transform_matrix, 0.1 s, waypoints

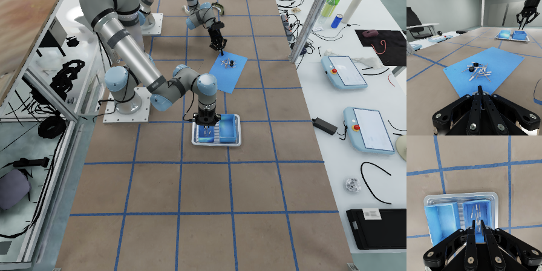R 440 -556 81, 0 0 -100, -100 8 0, 18. L 554 42 16, 35 -75 -56, -90 -43 0, 0. Camera 419 -1112 993, 0 48 -88, 100 -1 0
right matrix: -0.085 -0.996 -0.001 0.440 -0.996 0.085 -0.002 -0.556 0.002 0.000 -1.000 0.081; gripper: 0.018
left matrix: 0.238 -0.904 0.355 0.554 -0.503 -0.427 -0.751 0.042 0.831 0.000 -0.557 0.016; gripper: 0.000

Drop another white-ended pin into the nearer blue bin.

right matrix: 0.087 -0.996 -0.002 0.478 -0.996 -0.087 -0.001 -0.526 0.001 0.002 -1.000 0.077
left matrix: 0.243 -0.905 0.350 0.554 -0.506 -0.426 -0.750 0.042 0.827 0.005 -0.562 0.016
